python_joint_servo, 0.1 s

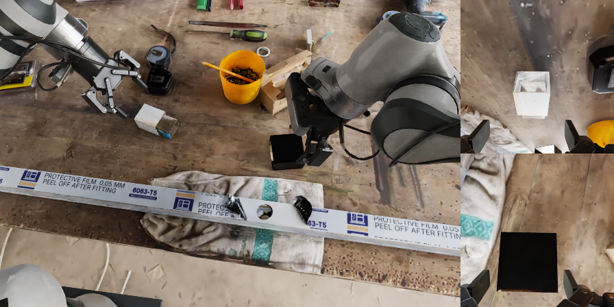R joints 118 -70 -106 -136 -74 132 -39, 433 -75 50, -6 34 -94, 98 19 0, 89. L joints 31 25 -17 -122 -27 122 -40, 493 314 86, -18 -55 -82, 95 -31 0, 89. Camera 77 7 698, 44 9 -89, 12 -99 -5
right.servo_j([2.052, -1.230, -1.858, -2.372, -1.288, 2.297, -0.683])
right.gripper.move(0.089)
left.servo_j([0.536, 0.428, -0.300, -2.123, -0.465, 2.133, -0.703])
left.gripper.move(0.089)

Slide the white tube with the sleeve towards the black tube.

right.servo_j([2.073, -1.238, -1.875, -2.353, -1.292, 2.302, -0.676])
left.servo_j([0.524, 0.488, -0.301, -2.117, -0.467, 2.188, -0.690])
